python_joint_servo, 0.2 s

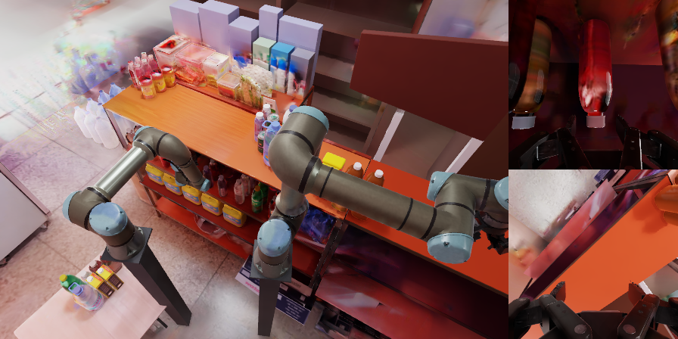R joints -22 -90 90 -106 -71 -39, 3 -901 754, 23 -36 -91, 93 37 9, 88. L joints 71 0 75 -239 -92 1, 803 161 181, 89 -34 -29, 35 94 0, 60. Camera -480 -291 1541, 63 8 -77, 12 -99 0
right.servo_j([-0.381, -1.577, 1.574, -1.847, -1.233, -0.677])
right.gripper.move(0.088)
left.servo_j([1.239, 0.006, 1.307, -4.167, -1.612, 0.021])
left.gripper.move(0.060)

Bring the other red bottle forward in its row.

left.servo_j([1.238, 0.015, 1.276, -4.145, -1.610, 0.021])
